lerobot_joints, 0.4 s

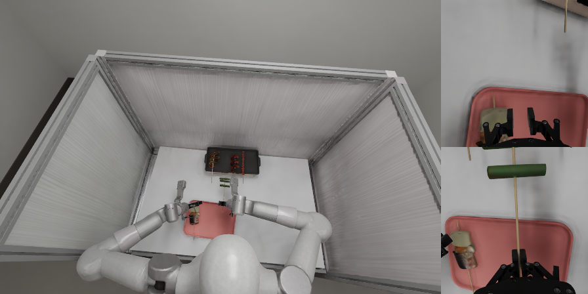R joints 67 30 -89 -110 145 6 -69, 354 27 122, 22 28 -94, 2 -96 -28, 3. L joints -29 72 61 -122 -123 16 40, 353 190 85, 40 -33 -85, 13 -90 42, 20. Camera 77 45 1312, 48 2 -88, 8 -100 2
{"right_j1.pos": 67.3, "right_j2.pos": 29.8, "right_j3.pos": -88.5, "right_j4.pos": -110.0, "right_j5.pos": 145.5, "right_j6.pos": 5.8, "right_j7.pos": -68.9, "right_grip.pos": 4, "left_j1.pos": -28.8, "left_j2.pos": 71.5, "left_j3.pos": 61.4, "left_j4.pos": -121.8, "left_j5.pos": -123.1, "left_j6.pos": 16.2, "left_j7.pos": 39.7, "left_grip.pos": 29}

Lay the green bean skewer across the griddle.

{"right_j1.pos": 67.2, "right_j2.pos": 26.0, "right_j3.pos": -83.8, "right_j4.pos": -95.9, "right_j5.pos": 145.1, "right_j6.pos": 17.5, "right_j7.pos": -68.1, "right_grip.pos": 0, "left_j1.pos": -29.5, "left_j2.pos": 73.0, "left_j3.pos": 62.1, "left_j4.pos": -125.5, "left_j5.pos": -128.9, "left_j6.pos": 20.4, "left_j7.pos": 49.0, "left_grip.pos": 29}
